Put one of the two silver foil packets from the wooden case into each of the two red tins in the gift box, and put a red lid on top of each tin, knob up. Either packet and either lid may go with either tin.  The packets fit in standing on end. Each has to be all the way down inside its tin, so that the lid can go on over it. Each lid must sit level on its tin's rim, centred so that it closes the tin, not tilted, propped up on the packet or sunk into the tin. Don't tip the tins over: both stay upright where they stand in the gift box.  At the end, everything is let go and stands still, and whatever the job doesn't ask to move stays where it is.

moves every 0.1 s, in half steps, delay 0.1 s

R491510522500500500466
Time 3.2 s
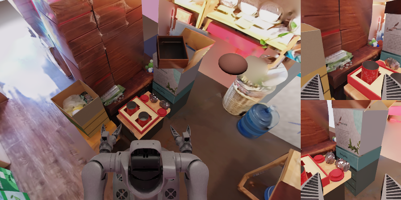C555 R556785383496537593600501504119e541734222 L431783384500534594600498500119e429732220

R481522545500500500466
R469534575500500500483
R461540596
R456544614501498499500
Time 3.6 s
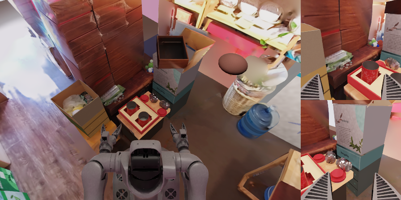C555 R552791392496539592600501504083e541746230 L431783384500534594600498500119e429732220

R455546623501496499500
R455548626499494499500
R455548626496494496500
R454548627493492495500
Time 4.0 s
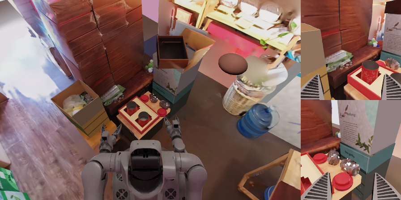C555 R542803415493541591600501507084e541768252 L431783384500534594600498500119e429732220

R454546627493490495500
R452544628490486495500
R451546627489486494500
R449540628486484491500
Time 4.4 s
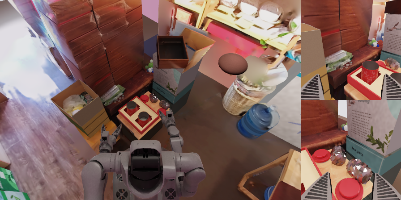C555 R533815438488548587599499514084e541779280 L431783384500534594600498500119e429732220

R447540625483482491500
R453528620483482491500
R454522613482482489500
R461512590483482491500
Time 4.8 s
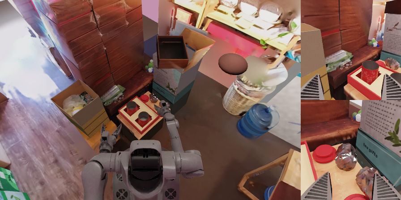C555 R522825460481560578596496527084e542780310 L431783384500534594600498500119e429732220

R469502575485484492500
R480502549489492494500
R486500535494496497500
R489500515
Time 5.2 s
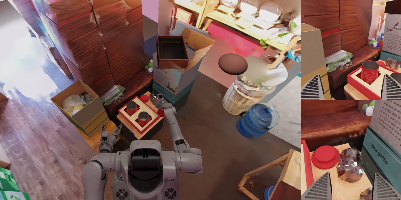C555 R517828472478568570593494535084e543774330 L431783384500534594600498500119e429732220

R493496507
R493496501
R492498500
R492498500
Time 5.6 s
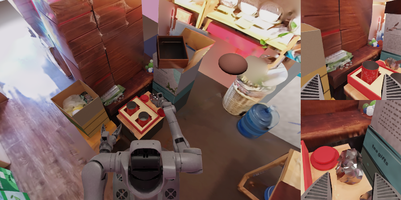C555 R516828473478569569593494536084e543773333 L431783384500534594600498500119e429732220

R494498500
hold
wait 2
R495520510
R494542520
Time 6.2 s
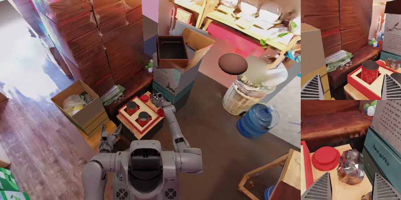C555 R515828474477569569593494536084e542773333 L431783384500534594600498500119e429732220

R495548521
R495542521
R496536520
R496530517
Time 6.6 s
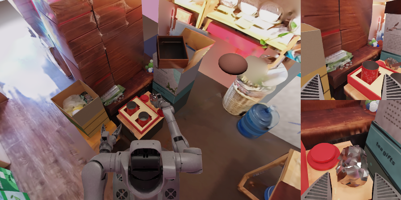C555 R514837477477569569593494537084e541771336 L431783384500534594600498500119e429732220

R498524515
R498518513
R500512508
R501510507
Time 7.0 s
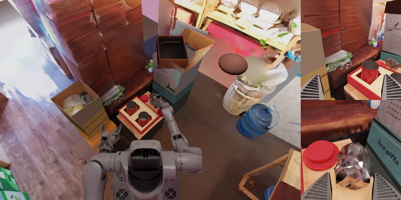C555 R513842480477569569593494537084e539770338 L431783384500534594600498500119e429732220

R503508506
R501504504
R501502501500500500495
R503502500500500500495
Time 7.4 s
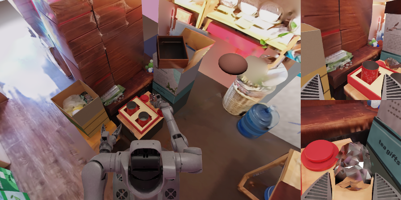C555 R513843481477568569593495537083e539769339 L431783384500534594600498500119e429732220

R503502500500502500493
R506502500499502499493
R504502499499500499493
R506502500500500500493
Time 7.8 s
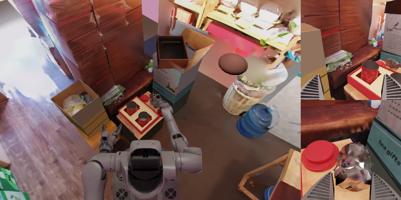C555 R512843481477569569593495537073e539769339 L431783384500534594600498500119e429732220

R503502500500500500493
R501502499500500500493
R501502499500500500493
R501502499500500500493
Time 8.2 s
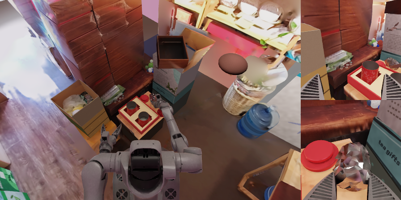C555 R513843481477568569593494537062e539769339 L431783384500534594600498500119e429732220

R501500499500500500493
R501500499500500500493
R501500501500500500493
R501500501500500500493
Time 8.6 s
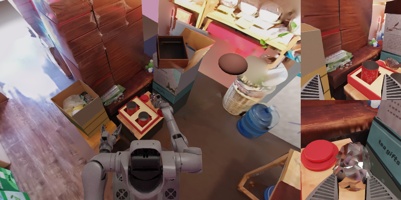C555 R513843481477568569593494537054e539769339 L431783384500534594600498500119e429732220

R500500500500500500493
R500500500500500500495
R500500500500500500495
R500500500500500500507
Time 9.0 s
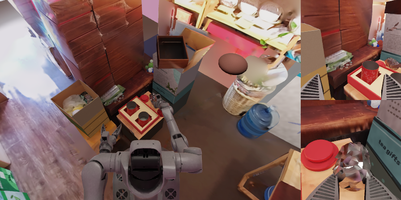C555 R513843481477568569593494537053e539769339 L431783384500534594600498500119e429732220

hold
hold
hold
R500486500
R500474500
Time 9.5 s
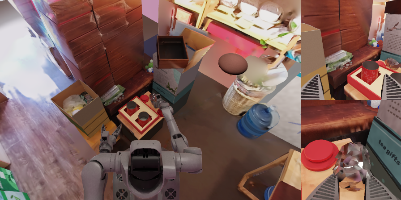C555 R513843481477569569593494537053e539769339 L431783384500534594600498500119e429732220

R499454501502494493500
R499444501505488487500
R486436499514464471500
R477438499522444458500
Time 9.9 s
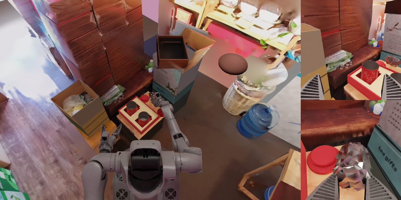C555 R512836480476569569591491541053e541769339 L431783384500534594600498500119e429732220

R476434498526432449500
R475426499531428445500
R466424496535426443500
R462424494536428442500
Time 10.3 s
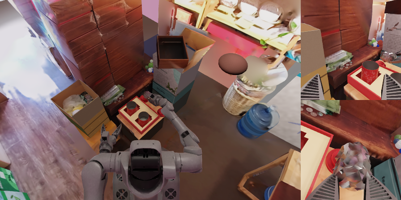C555 R502823477466567566548453574053e560768341 L431783384500534594600498500119e429732220

R454426488535430441500
R448424488538430441500
R443426485538432438500
R437432479538434435500
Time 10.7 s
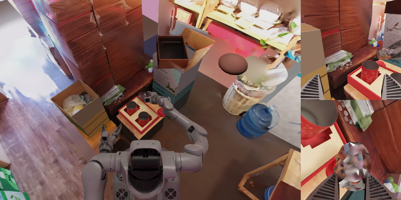C555 R491812472462568563484428568053e573760348 L431783384500534594600498500119e429732220

R429430476538436435500
R425434471537438434500
R419438466534442431500
R412442461531442428500
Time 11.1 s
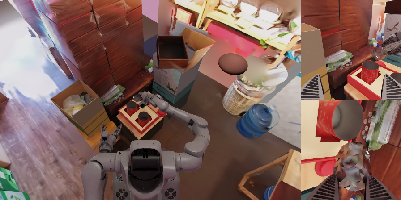C555 R478803465468570564428438531053e573750357 L431783384500534594600498500119e429732220

R412450461528446430500
R418460461525452433500
R432476468516460444500
R442486472512464454500e431436537
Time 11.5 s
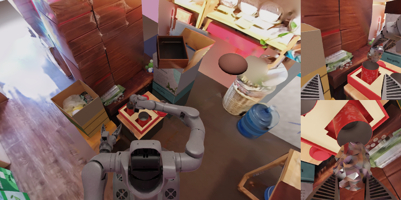C555 R464798456480572566403478494053e562739367 L431783384500534594600498500119e429732220

R464496484508474468500e456446527
R479494495508482479500
R489496500505492490500
R493500498
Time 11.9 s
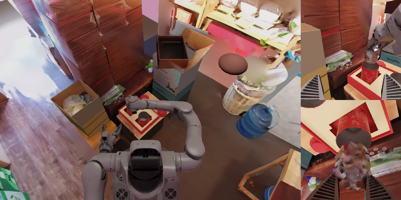C555 R459798453485573567402499478053e554731372 L431783384500534594600498500119e429732220

hold
hold
hold
R497508503503496497500
R497514506504494496500
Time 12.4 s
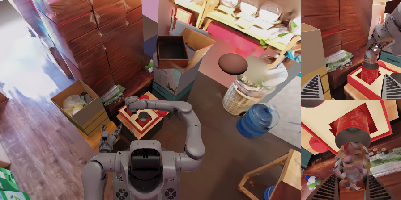C555 R458798453485573567403501477053e553731372 L431783384500534594600498500119e429732220

R496528504
R497540500
R496548496e497506497
R496550496e496506498
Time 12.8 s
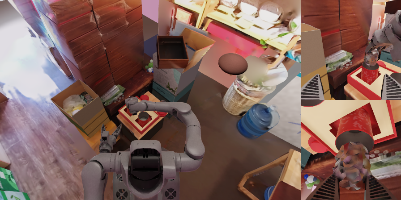C555 R458804454485572568403503475053e552732371 L431783384500534594600498500119e429732220

R494542500
R497542500
R496532496
R496528496
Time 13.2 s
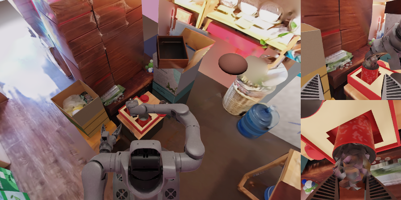C555 R458812454485572568403503475053e551734370 L431783384500534594600498500119e429732220

R496528498
R497528497
R497524497
R497522497
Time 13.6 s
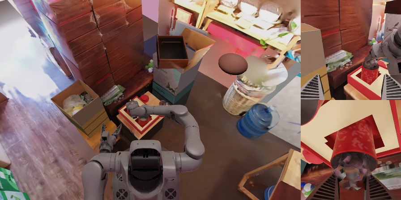C555 R458817454485572568403503475053e551737369 L431783384500534594600498500119e429732220

R497518497
R496514496e497496503
R496514496e497494503
R496506501
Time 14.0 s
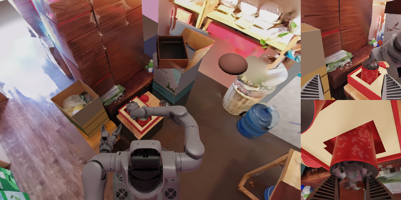C555 R458820453485572568403503475053e550737369 L431783384500534594600498500119e429732220

R496506501
R496508498
R497510497
R497508497499500501514
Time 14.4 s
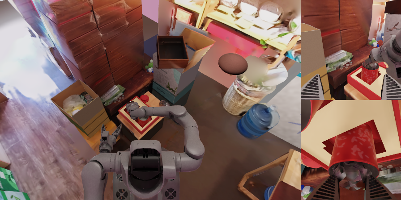C555 R458821454484572568403503475053e550737369 L431783384500534594600498500119e429732220

R497504497499500501507
R497502497
R496504496
R496504496
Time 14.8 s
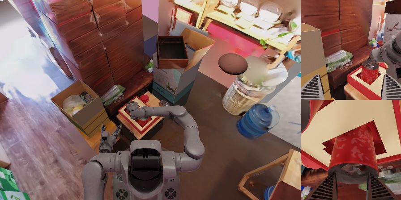C555 R458822454484572568403503475061e550737369 L431783384500534594600498500119e429732220

R497502497
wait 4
R499486499500500500495
R499472499500500500495
R504446504499502501500
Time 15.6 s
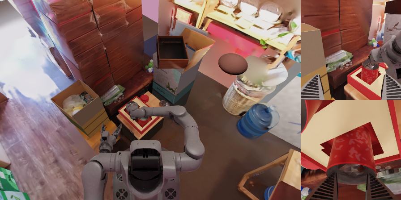C555 R457821453484572567403502475057e550737369 L431783384500534594600498500119e429732220

R508430506498506504500
R526452517489534524500
R543484523476562541500
R563514521470578547500
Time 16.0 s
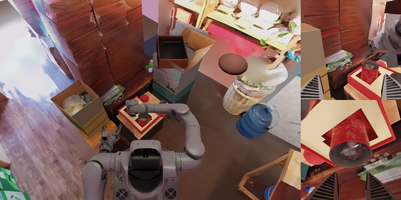C555 R458810454484573566402493484055e552734370 L431783384500534594600498500119e429732220

R571522518467582547500
R580528516467582547530e511528485
R587530518468580548530e518522487
R598524524471582548517
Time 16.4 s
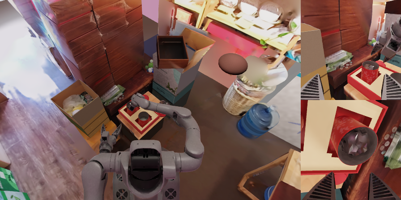C555 R471813458491584553422461548075e553742367 L431783384500534594600498500119e429732220

R605528520470582547500
R614534512471578548500
R620536509474578548500
R627540502475574547500e561532469
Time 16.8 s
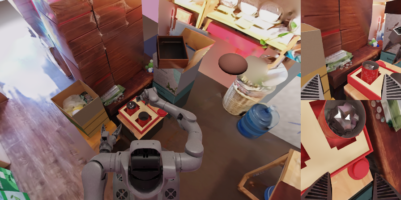C555 R488815463486589543469455584083e557747363 L431783384500534594600498500119e429732220

R628538497477570546500e565532462
R636530500480564549500
R631536491479558552500
R628544480477552554500
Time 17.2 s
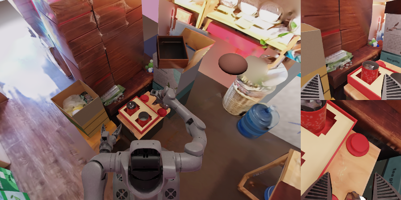C555 R514819465470587539535472590083e569754355 L431783384500534594600498500119e429732220

R624542475474546557500
R617540474472542555500
R607536472469540555500
R584530477474532546500
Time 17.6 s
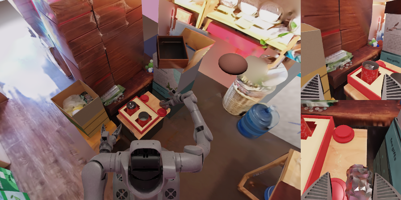C555 R537823462448577537567509574083e577759347 L431783384500534594600498500119e429732220

R569522483480526535500
R541514489491512519500
R526512493500502508500
R510504499
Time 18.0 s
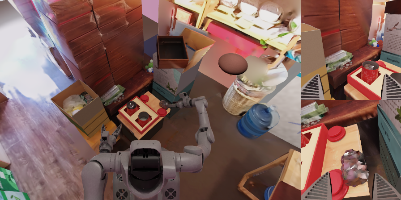C555 R548828459438569537572531562083e579758347 L431783384500534594600498500119e429732220

R506502500
hold
hold
R500496500
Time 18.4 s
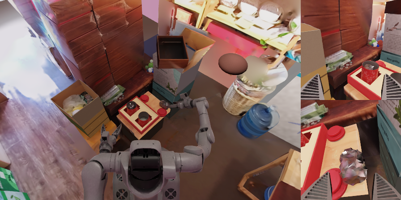C555 R549828459438568538572531562083e579758347 L431783384500534594600498500119e429732220

R500496500
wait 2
R490518507
R478538512
R474550513
R474546513
R478538512
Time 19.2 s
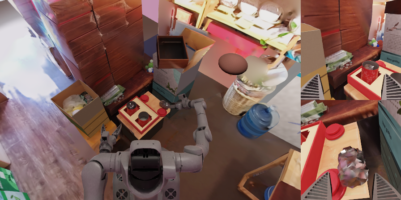C555 R546835460437568538572532562083e575758349 L431783384500534594600498500119e429732220

R483532511
R487526509
R488522508
R491516505
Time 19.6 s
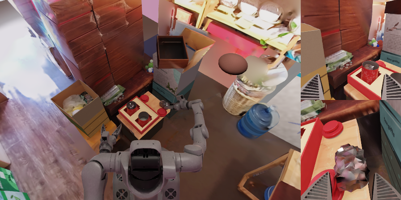C555 R543841462437568538572532562083e570756353 L431783384500534594600498500119e429732220

R493514504
R494510503
R496508501
R499506501499500499495
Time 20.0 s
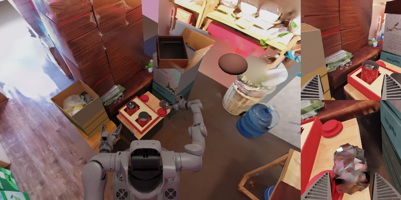C555 R542842463437568538571532562083e568755355 L431783384500534594600498500119e429732220

R500506500499500499495
R499504499499498499493
R499504499499498499493
R497500500500500500493e506502497
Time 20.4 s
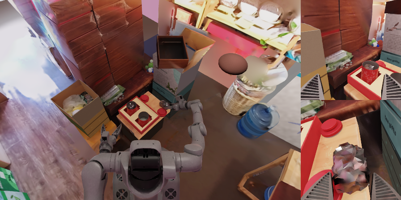C555 R542843463437568537572532562076e567754356 L431783384500534594600498500119e429732220

R499502499500500500493e507506493
R507506496499500499493
R506502500500500500493
R501502499500500500493
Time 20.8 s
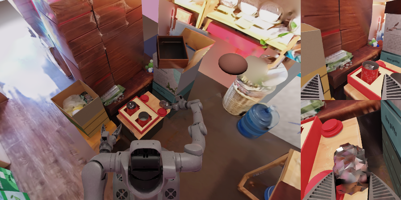C555 R542843463437568537571532562065e568754356 L431783384500534594600498500119e429732220

R499502499499500499493
R500504497499500499493
R501502499500500500493
R500502500500502500493
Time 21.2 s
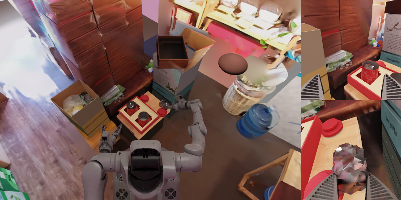C555 R542843463437568537571532563056e568754356 L431783384500534594600498500119e429732220

R500502500500500500493
R500502497500500500493
R499500499500500500493
R499500499500500500495
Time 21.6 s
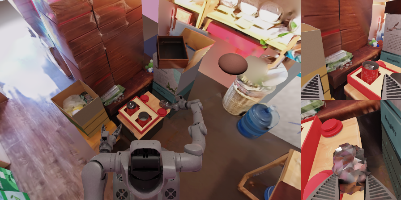C555 R542843463437568537571531563051e568754356 L431783384500534594600498500119e429732220

R500500500500500500495
R500500500500500500507
hold
hold
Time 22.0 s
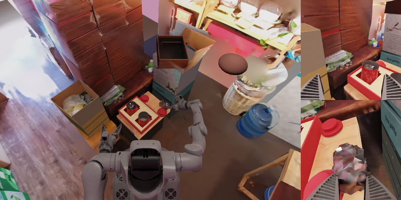C555 R542843463437568537571531563051e568754355 L431783384500534594600498500119e429732220

hold
R500494500
R500486500
R501468501
R500452503
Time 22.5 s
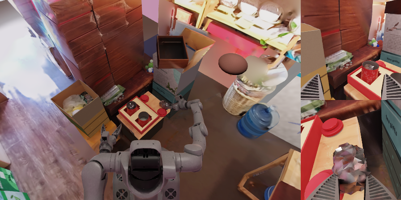C555 R542842463437569537571531563051e570755354 L431783384500534594600498500119e429732220

R487438501519478488500
R475430499536454475500
R455428493548436461500
R445426491554428456500
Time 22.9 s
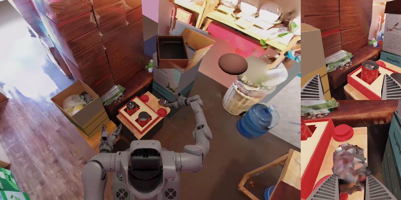C555 R538830463439571535559512580051e577757349 L431783384500534594600498500119e429732220

R433426483557426453500
R430426480559428451500
R425428471557428453500
R424432464557426453500e549472491
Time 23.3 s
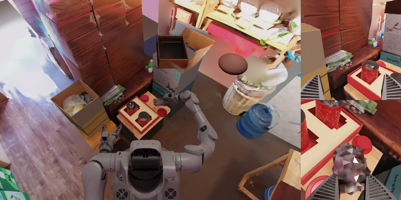C555 R525817459447577534510465593051e585756345 L431783384500534594600498500119e429732220

R421432461559428451500e544468495
R424430459557430450500
R419436447556430448500
R418442440556430448500
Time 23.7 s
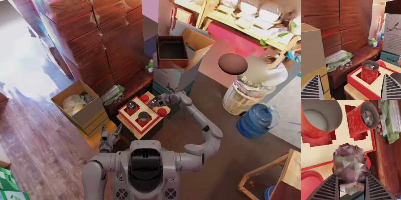C555 R510807451457580541451441564051e592752343 L431783384500534594600498500119e429732220

R418450432553432448500
R421456426552434447500
R428464425550438448500
R431470425544442451500
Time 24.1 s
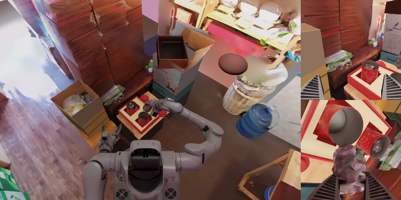C555 R496799437466578553412455511051e594749345 L431783384500534594600498500119e429732220

R443482435536450459500e492486521
R453486449530456467500e495482521
R473490473522470477500
R481498482515480486500
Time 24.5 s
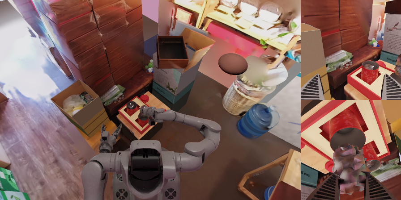C555 R488798426469574559405480475051e592747347 L431783384500534594600498500119e429732220

R489500488506490495500
R492498491
R495496494
R495498494
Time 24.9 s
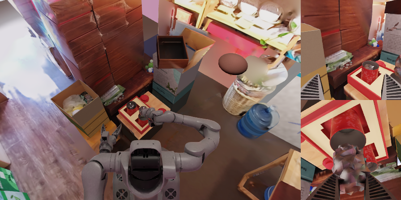C555 R486798425469573561406488467051e592747348 L431783384500534594600498500119e429732220

R495498494
R495498494
R496498496
R497498497
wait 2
